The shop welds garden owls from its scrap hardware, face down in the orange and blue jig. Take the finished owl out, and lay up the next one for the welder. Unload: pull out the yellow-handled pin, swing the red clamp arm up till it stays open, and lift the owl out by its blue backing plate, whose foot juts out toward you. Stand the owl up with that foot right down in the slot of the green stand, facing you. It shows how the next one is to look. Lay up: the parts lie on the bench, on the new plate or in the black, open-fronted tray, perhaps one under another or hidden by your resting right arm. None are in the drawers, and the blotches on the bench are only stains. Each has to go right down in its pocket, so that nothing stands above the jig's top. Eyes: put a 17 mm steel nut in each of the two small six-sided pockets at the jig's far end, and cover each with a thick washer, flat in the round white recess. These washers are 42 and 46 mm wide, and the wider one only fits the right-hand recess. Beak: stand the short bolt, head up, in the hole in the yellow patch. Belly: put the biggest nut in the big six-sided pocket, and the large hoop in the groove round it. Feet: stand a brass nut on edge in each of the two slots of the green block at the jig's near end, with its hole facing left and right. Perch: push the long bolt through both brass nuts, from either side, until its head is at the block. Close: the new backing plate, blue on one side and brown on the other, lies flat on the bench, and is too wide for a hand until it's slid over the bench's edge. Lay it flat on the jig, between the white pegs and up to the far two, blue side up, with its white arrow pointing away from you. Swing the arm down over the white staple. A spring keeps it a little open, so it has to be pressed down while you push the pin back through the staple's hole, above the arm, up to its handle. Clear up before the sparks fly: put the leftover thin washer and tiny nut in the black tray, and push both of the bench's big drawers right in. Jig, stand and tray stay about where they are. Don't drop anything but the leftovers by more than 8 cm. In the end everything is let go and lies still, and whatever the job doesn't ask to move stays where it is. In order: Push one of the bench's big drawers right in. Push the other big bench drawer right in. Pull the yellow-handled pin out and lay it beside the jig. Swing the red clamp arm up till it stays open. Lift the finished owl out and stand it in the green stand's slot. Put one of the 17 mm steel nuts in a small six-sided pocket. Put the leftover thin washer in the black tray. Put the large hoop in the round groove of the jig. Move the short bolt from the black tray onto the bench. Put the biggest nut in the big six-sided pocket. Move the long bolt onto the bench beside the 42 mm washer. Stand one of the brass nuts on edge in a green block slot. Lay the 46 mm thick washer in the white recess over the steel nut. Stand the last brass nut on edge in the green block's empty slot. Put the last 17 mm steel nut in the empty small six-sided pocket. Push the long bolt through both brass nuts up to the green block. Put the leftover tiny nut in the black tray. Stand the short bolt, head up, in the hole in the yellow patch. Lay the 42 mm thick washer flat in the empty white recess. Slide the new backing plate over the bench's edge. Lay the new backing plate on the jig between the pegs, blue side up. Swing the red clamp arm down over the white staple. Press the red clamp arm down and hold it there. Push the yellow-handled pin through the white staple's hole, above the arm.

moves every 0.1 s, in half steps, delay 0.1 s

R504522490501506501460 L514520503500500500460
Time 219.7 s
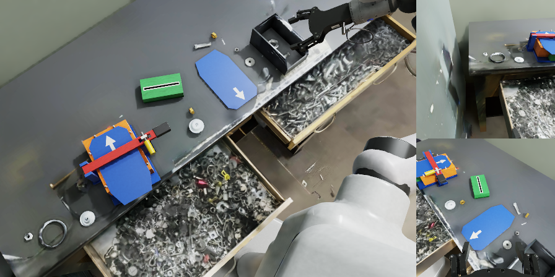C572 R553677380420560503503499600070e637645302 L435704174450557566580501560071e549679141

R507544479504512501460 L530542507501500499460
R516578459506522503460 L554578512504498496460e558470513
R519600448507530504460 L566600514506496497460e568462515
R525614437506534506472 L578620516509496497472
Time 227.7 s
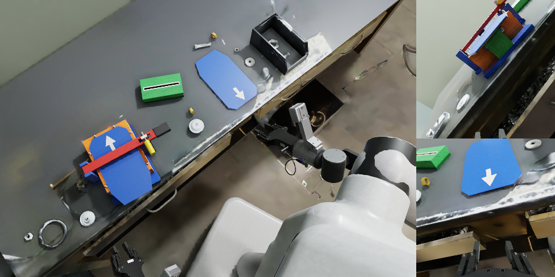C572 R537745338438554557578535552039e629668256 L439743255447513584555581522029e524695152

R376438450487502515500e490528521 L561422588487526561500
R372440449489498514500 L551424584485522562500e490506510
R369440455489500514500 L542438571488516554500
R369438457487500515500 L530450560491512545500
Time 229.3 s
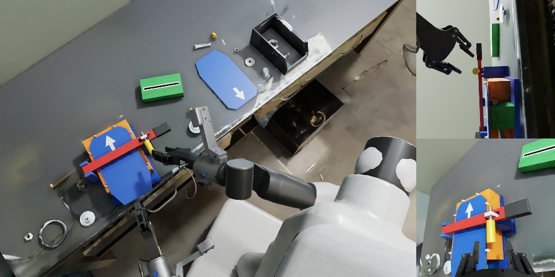C572 R467712312426555538567564537039e591699270 L453724277462500593500600500029e520696154

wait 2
R486512505
R473522512
R466522517e478508546
R466520517e480508553
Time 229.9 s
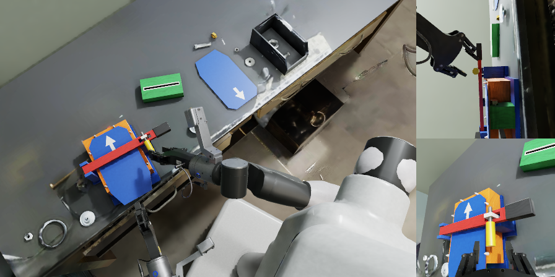C572 R462716313426556538567565536039e588700272 L453724277462500593500600500029e520696154

R473516515
R479512510
R489506506
R494500503e500500514
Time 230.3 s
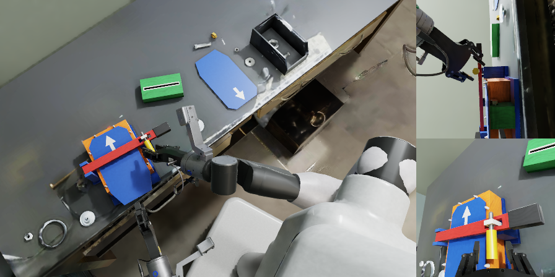C572 R458719315426555538567564538039e585701278 L453724277462500593500600500029e520696154

Re503500514
hold
hold
hold
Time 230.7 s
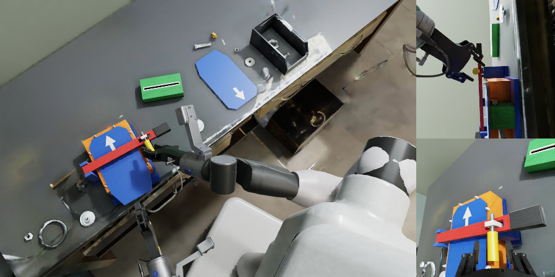C572 R458718316426555538567564537039e585701280 L453724277462500593500600500029e520696154

hold
R501500499500498500460
R501500499500498500460
R500500500501500501473
R500498500501500501485
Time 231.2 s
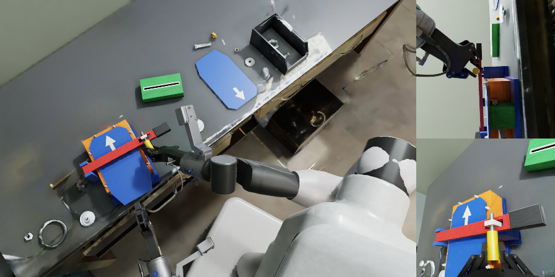C572 R458719315426555538567564538016e585701280 L453724277462500593500600500029e520696154

R500498500500500500485
R500498500500500500485
hold
hold
